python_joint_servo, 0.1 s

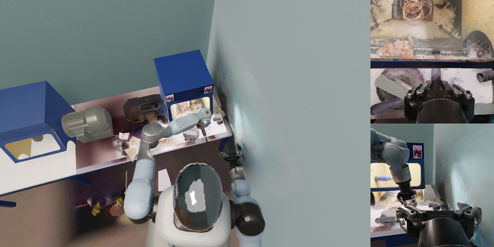R joints -97 77 33 129 10 -13 -3, 423 -210 190, 96 15 -24, 16 -99 2, 104. L joints -16 -86 68 -54 -156 12 -64, 597 -54 25, 20 -4 -98, 32 -94 11, 25. Camera -44 30 1357, 45 3 -89, 7 -100 0
right.servo_j([-1.691, 1.350, 0.581, 2.253, 0.175, -0.227, -0.049])
right.gripper.move(0.104)
left.servo_j([-0.279, -1.505, 1.183, -0.946, -2.723, 0.215, -1.119])
left.gripper.move(0.025)

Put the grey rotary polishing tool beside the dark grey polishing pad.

left.servo_j([-0.218, -1.506, 1.088, -0.934, -2.630, 0.238, -1.153])
left.gripper.move(0.000)
